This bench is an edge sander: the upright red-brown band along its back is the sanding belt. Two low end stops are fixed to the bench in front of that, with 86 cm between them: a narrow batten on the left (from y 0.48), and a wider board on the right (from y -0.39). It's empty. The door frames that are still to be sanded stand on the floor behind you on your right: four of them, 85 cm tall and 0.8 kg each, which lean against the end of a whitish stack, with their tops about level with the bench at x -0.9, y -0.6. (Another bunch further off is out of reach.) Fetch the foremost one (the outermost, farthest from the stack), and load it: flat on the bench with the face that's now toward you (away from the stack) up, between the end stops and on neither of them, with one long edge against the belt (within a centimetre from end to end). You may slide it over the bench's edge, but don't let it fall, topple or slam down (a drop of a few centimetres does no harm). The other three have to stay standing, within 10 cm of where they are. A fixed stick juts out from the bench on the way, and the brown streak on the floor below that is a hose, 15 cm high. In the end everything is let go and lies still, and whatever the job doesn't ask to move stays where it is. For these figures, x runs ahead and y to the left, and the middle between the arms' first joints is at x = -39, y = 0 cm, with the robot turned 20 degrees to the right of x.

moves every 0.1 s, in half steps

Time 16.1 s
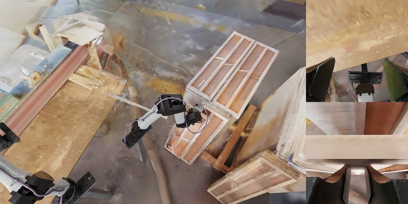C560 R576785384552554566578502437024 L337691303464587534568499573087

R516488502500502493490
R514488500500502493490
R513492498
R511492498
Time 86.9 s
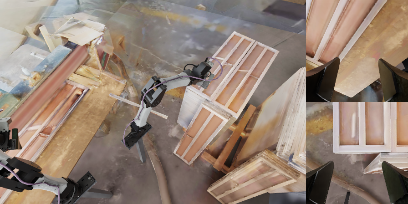C560 R581728424549562561578500437087 L322716308488595527598507518070

R496508501
R496508501
R496508501
R496508498
R497508499
R497508499
R497506499
R499506498
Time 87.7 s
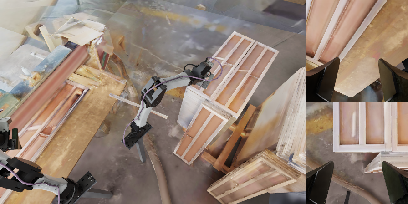C560 R581729424549562561578500437087 L322716308488595528598507518070

R500506500
R500504500
R500504500
R500504500
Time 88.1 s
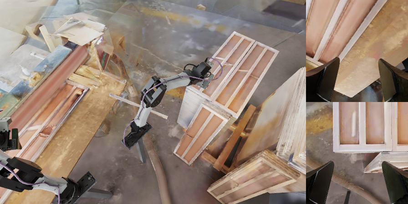C560 R581729424549562561578500437087 L322716308488595528598507518070

R500504500
R500504500
R500504500
hold
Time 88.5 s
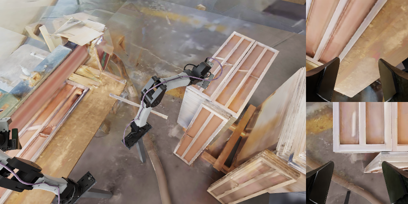C560 R581729424549563561578500437087 L322716308488595528598507518070

R500504500
R500504500
R500504500
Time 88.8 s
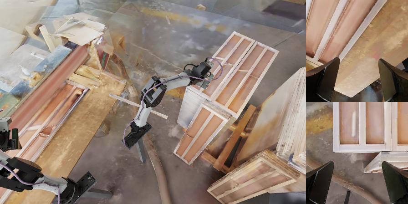C560 R581729424549563561578500437087 L322716308488595528598507518070

done
